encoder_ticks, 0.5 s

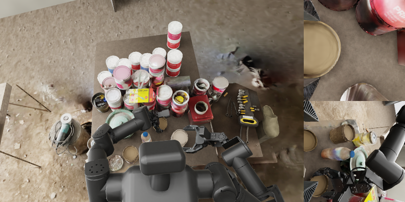R joints 39 -46 -17 -143 -20 27 56, 268 -128 281, 18 83 -53, 97 -23 -4, 108. L joints -47 16 -75 -76 9 50 -38, 435 -33 32, 6 -38 -93, -99 -13 -1, 104. Camera -44 13 1443, 43 1 -90, -2 -100 -2
2488,1522,1860,426,1816,2355,2691,108,1512,2227,1190,1180,2148,2613,1611,104

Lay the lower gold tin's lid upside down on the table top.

2494,1510,1861,410,1837,2361,2679,108,1518,2205,1179,1235,2141,2580,1610,85
